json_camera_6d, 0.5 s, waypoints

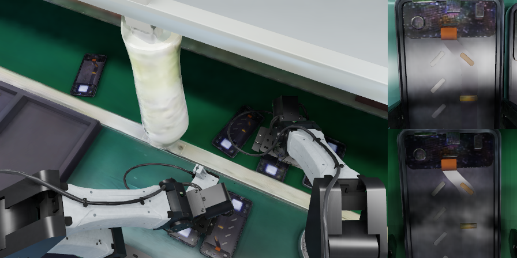R 241 63 894, 15 21 97, 90 37 -22, 96. L 3 203 802, 14 20 97, 90 38 -21, 80. Camera 825, 0 -49 -87
{"right": {"position": [0.241, 0.063, 0.894], "rotation": [0.400, -0.906, 0.139, 0.905, 0.366, -0.217], "gripper": 0.096}, "left": {"position": [0.003, 0.203, 0.802], "rotation": [0.411, -0.903, 0.123, 0.900, 0.381, -0.211], "gripper": 0.080}}

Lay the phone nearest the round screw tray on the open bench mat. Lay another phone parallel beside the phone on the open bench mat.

{"right": {"position": [0.240, 0.065, 0.898], "rotation": [0.397, -0.908, 0.132, 0.906, 0.366, -0.212], "gripper": 0.098}, "left": {"position": [0.000, 0.209, 0.809], "rotation": [0.404, -0.906, 0.127, 0.904, 0.374, -0.205], "gripper": 0.065}}
